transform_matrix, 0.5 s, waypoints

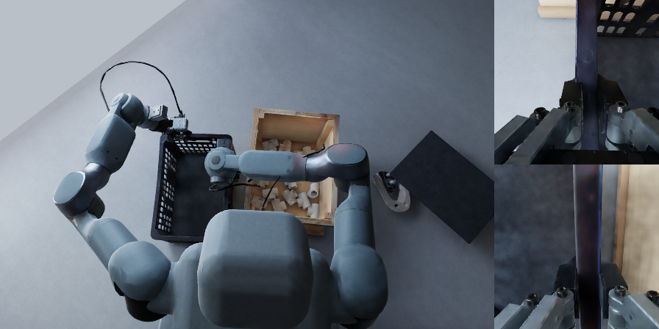R 386 103 211, 12 0 -99, 1 -100 0, 14. L 537 237 223, 2 -60 -80, -100 -1 -2, 11. Camera -13 6 1585, 32 2 -95, 5 -100 -1
right matrix: 0.993 0.006 0.116 0.386 0.006 -1.000 -0.004 0.103 0.116 0.004 -0.993 0.211; gripper: 0.014
left matrix: -0.008 -1.000 0.023 0.537 -0.800 -0.008 -0.600 0.237 0.600 -0.023 -0.800 0.223; gripper: 0.011

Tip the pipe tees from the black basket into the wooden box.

right matrix: 0.994 0.006 0.110 0.380 0.006 -1.000 0.006 0.108 0.110 -0.005 -0.994 0.192; gripper: 0.000
left matrix: 0.004 -1.000 0.012 0.532 -0.805 -0.010 -0.593 0.242 0.593 -0.007 -0.805 0.200; gripper: 0.000
